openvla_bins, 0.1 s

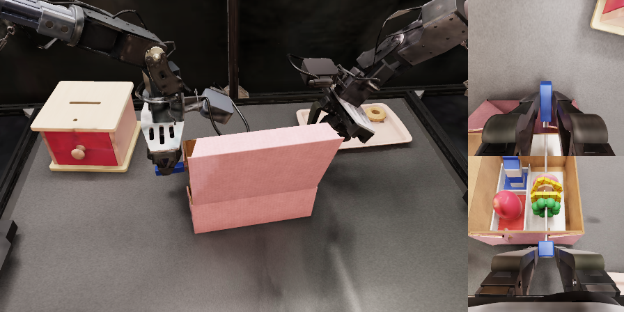R 138 -20 690, -56 67 49, -17 -67 72, 20. L -117 18 662, 2 72 69, -18 -68 72, 14. Camera 530, 0 -73 -69

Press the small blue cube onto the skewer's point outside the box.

128 128 128 128 128 128 0 128 128 128 128 128 128 0
